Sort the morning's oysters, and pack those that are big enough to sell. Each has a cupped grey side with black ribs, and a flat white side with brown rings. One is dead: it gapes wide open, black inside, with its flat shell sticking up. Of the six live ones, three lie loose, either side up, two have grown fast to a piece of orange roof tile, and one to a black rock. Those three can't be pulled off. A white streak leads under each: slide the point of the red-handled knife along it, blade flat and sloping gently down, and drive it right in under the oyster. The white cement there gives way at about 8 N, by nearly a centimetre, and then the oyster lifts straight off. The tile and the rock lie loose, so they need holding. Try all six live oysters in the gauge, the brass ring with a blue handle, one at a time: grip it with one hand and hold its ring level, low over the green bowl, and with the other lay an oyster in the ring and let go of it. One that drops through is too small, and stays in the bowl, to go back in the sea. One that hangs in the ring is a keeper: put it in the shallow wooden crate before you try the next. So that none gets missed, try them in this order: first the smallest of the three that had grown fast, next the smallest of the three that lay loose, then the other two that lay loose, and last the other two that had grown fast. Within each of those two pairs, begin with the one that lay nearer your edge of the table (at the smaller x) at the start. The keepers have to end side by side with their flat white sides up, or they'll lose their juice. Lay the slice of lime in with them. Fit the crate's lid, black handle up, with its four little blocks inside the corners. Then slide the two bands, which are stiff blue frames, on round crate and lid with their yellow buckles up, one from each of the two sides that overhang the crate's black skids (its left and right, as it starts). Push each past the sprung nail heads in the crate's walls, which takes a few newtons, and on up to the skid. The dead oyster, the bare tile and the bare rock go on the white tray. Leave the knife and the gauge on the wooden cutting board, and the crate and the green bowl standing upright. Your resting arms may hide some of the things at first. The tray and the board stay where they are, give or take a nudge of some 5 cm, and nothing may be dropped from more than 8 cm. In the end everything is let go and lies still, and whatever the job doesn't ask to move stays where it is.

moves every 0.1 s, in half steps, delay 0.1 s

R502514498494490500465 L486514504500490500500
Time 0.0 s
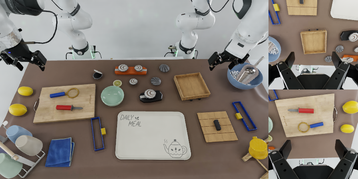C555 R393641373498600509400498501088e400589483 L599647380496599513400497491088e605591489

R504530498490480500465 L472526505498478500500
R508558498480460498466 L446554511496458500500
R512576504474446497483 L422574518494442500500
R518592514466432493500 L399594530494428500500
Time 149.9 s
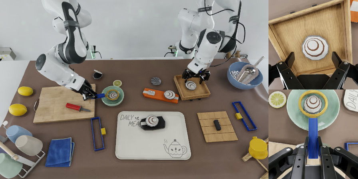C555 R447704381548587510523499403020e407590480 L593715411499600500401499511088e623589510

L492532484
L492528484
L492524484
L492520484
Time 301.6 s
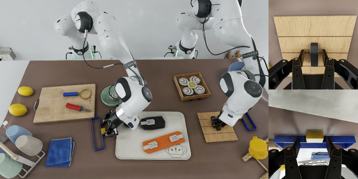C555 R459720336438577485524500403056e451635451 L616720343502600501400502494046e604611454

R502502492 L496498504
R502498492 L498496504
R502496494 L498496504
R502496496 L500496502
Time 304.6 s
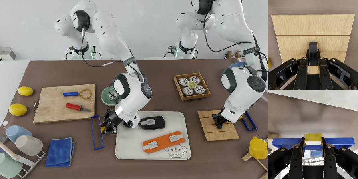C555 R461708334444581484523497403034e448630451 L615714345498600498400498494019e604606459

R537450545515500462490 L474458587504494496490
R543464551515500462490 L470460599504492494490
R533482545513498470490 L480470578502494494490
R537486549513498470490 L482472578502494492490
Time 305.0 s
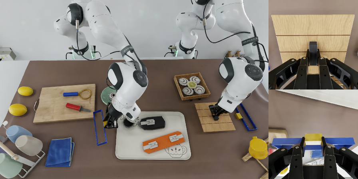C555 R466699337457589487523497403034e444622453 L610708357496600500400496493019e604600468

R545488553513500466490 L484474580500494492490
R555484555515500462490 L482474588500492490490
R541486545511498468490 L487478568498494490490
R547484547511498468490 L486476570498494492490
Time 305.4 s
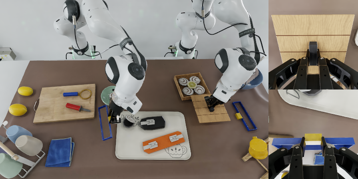C555 R472696342467594491522499402034e441618455 L606706366497600501400497492019e604595477

R555486555511498464490 L484474574496494492490
R569486562511498460490 L482472582496492492490
R553490549509498468490 L487476564496494492490
R555488553509498466490 L485474568496494492490
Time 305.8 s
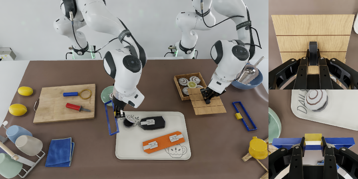C555 R480693348480598495522500403034e439614457 L603703377497600502401497490019e605591487

R561488555511500464490 L482474572496494492490
R573486562511500460490 L478474582496492492490
R553490551509500468490 L485476562496494494490
R555486553509500466490 L485478566496494494490
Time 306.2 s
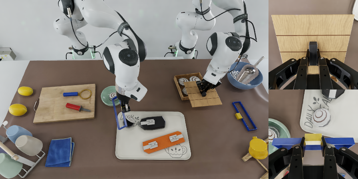C555 R490690355495600500522501403034e436610460 L598701389498600502401498489019e607589498

R561484557509500464490 L484482570496492494490
R571482562511500460490 L480484578496492492490
R575478566511500458490 L480494574496494492490
R577476568511500456490 L483502568496494494490
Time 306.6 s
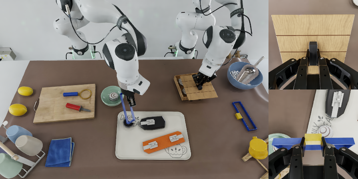C555 R500687362510599504523502403034e434606463 L595700400498600502401498487019e609588508

R575476566509502456490 L487508558496494494490
R573478568511502454490 L493520540496494494490
R573478568511502454490 L495530524494496494490
R557482557509502460490 L498528510494496494490
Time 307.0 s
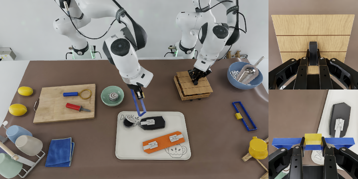C555 R511683369527596509524502403034e432603465 L593703408498600502401498486019e610588514

R555486553511504456490 L500524502496496494490
R555488553511504452490 L502516496496496494490
R537494539509504462490 L502506490496498494490
R529500535505506474490 L502500486496498494490
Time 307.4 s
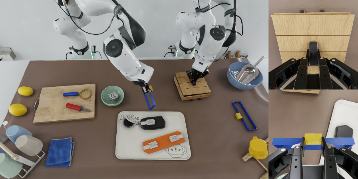C555 R522680378547587515525503403034e429601468 L592708410497600502401498486019e610588515

R529504533502506484490 L502496484496498494490
R533504533502506488490 L502494484496498494490
R523504527502506490490 L502494484496498492490
R514512516502506490490 L502496486498496494490
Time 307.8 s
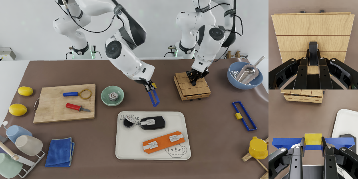C555 R527681382551585516526503404034e429600469 L593708410499600500401499486019e610588515

R506516510500508492490 L500496490
R502520506500508492490 L502496490
R504522506500506492490 L504496492
R504520506500506492490 L504498494
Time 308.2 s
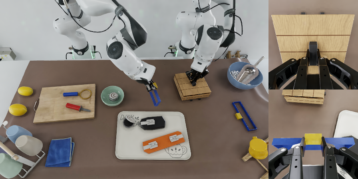C555 R528683382551584516525503403034e429600469 L592707409500600499401500485019e610588515

R504520504500506494490 L502502496
R502522502500506494490
R504520500500506494490
R504518498500506492490
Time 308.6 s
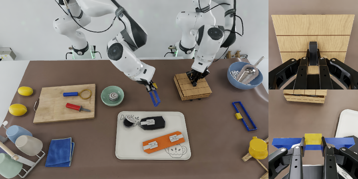C555 R528685383551584516525503403034e429600469 L593707408501600499401500484019e610588514

R504514498500506492490
R504512498500506492490
R504510496498506494490 L500496504
R504508496498506494490 L500496504
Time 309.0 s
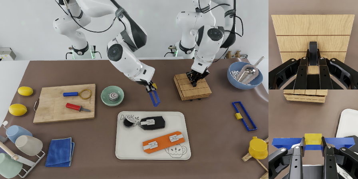C555 R527686383551584516525503403034e429600469 L593708408501600500401501484019e610588513

R504508496500506494490 L500498504
R502508500500504494490 L500498504
R500506500
hold
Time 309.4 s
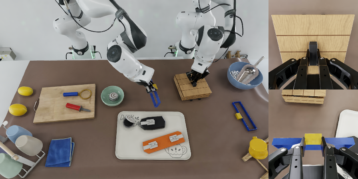C555 R528687383554583515524503403034e429600469 L593708408501600500401501484019e610588513

hold
R498494500
R498494502
R500494502
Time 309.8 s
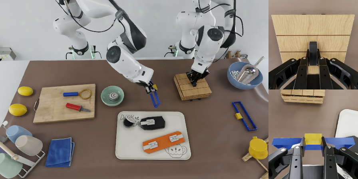C555 R528688383554583515523502403034e429600469 L593708408501600500401501484019e610588513

R500494502
R500496502
hold
hold
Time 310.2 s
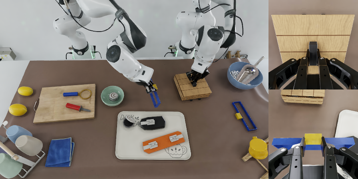C555 R528687383554583515523502403034e429600469 L593708408501600500401501484019e610588513

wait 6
L498504504
L496508504
L496508504
L496506504
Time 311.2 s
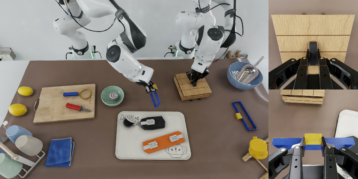C555 R528687383554583515523502403034e429600470 L593707409501600500401501484019e610588514

L496504500
L498504500
L498504498
L498504498
hold
hold
L498502498
L498502496
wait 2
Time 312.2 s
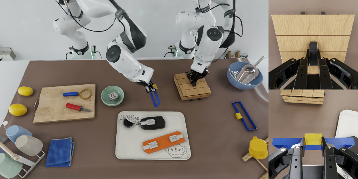C555 R528687383554583515523502403034e429600470 L592708409501600500401501484019e610588514

hold
hold
R520510508 L500504500
R542518517 L500506500
R567528527 L500508500
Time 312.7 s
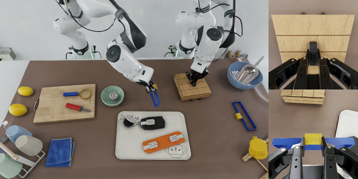C555 R529687384554583515524502403034e430600470 L592708409501600500401501484019e610588514

R587538532 L500508500
R597546530 L500508498
R576540514 L500508498
R578538508 L500508498
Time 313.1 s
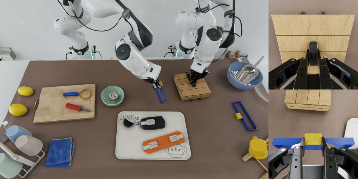C555 R538691391554583516525503403034e433601470 L592709409501600500401501484019e610588514

R582536506 L500510498
R594536508 L500510496
R578530504 L500508496
R582534504 L500510496
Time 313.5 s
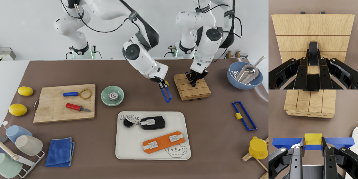C555 R547695395554583517525503403034e437604470 L592709409501600500401501484019e610588514

R580534504 L500510496
R572530500 L500512496
R568532499 L500510496
R560532499 L500510496
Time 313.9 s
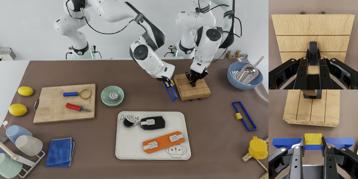C555 R557699400554582517525504403034e442607469 L592710409500600499401500484019e610588514

R550528495 L500510496
R544526493 L500510496
R540524493 L500510496
R538522493 L500508496
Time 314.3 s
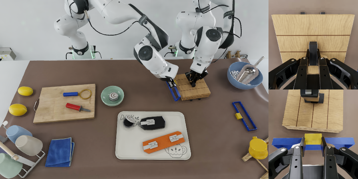C555 R561701402554582517525504403034e444609468 L592710409501600499401500484019e610588513

R536522493 L500506496
R532520491 L500504498
R532520491 L500504498
R530520491 L500504498
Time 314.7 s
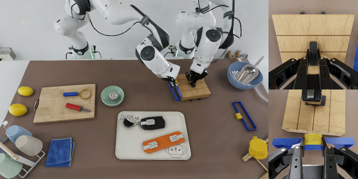C555 R563703403554582517525504403034e445610468 L592710409501600499401500484019e610588513

R530520491 L500504498
R528518489 L500504498
R524514485 L500504498
R522512482 L500504498
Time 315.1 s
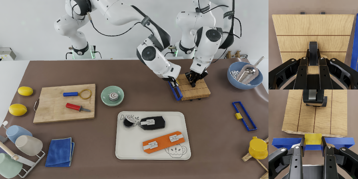C555 R565704404554582517525504403034e446611468 L592710409501600499401500484019e610588513

R520512482 L500504498
R520512482 L500504498
R516512486 L500504498
R512510490 L500504498
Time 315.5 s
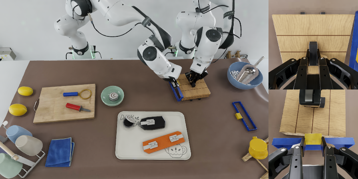C555 R566705403554582516523503403034e447612467 L592710409501600499401500484019e610588513

R506504494 L500504498
L500504498
R498496500 L500504498
R496496502 L500504498
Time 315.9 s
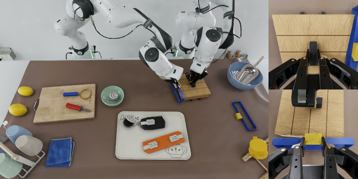C555 R568706402554583515523502403034e448614467 L592710409501600499401500484019e610588513

R494498502 L500504498
R494498502 L500504498
R494498502 L500504498
R494498502 L500504498
R496498504 L500504498
R496498504 L500504498
R496498504 L500504498
R496498504 L500504498
R496498504 L500504498
R496498504 L500504498
R496498504 L500504498
R496500504 L500504498
R494500504 L500504498
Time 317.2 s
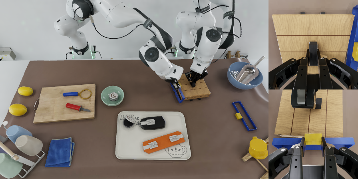C555 R568705401555582515523502403034e448614467 L592710409501600499401500484019e610588513

R496502504 L500504498
R496500502 L500504498
L500504498
L500504498
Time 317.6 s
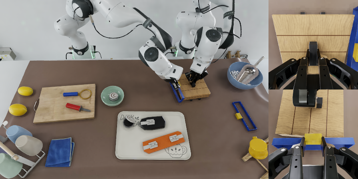C555 R567705402554583515523502403034e448613467 L592710409501600499401500484019e610588513

L500504498
L500504498
L500504498
R506502504 L500504498
R510504508 L500504498
R512506510500502498490 L500504498
R514506510 L500504498
R516508508 L500504498
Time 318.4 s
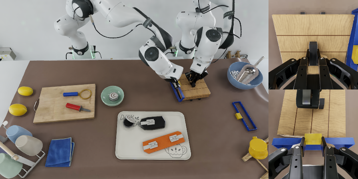C555 R568705403554583516524503403034e448613467 L592710409501600499401500484019e610588513

R514506502 L500504498
R512504498 L500504498
R510504496 L500504498
R510504494 L500504498
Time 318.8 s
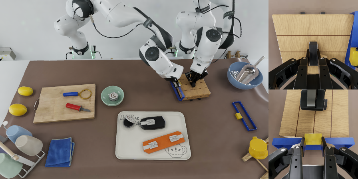C555 R568706404554582516524503403034e448613467 L592710409501600499401500484019e610588513

R510504496 L500504498
R508504498 L500504498
R506504498 L500504498
R504504496 L500504498
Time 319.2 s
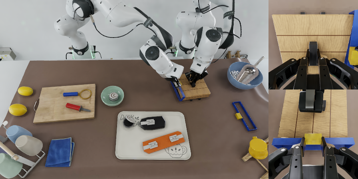C555 R569706404555582515523502403034e448613467 L592710409501600499401500484019e610588513

R502504496 L500504498
R502502496 L500504498
R502502496 L500504498
R502500496 L500504498
